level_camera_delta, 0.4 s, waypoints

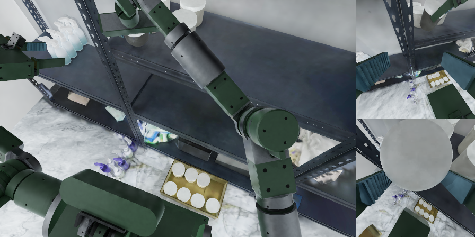R -135 438 559, -12 74 66, 99 1 17, 84. L -364 424 445, 53 56 64, 77 0 -64, 86. Camera 1578, 0 87 49, 100 0 0

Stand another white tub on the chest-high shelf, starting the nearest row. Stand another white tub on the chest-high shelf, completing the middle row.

R496510508500500500462 L500500500500499500500
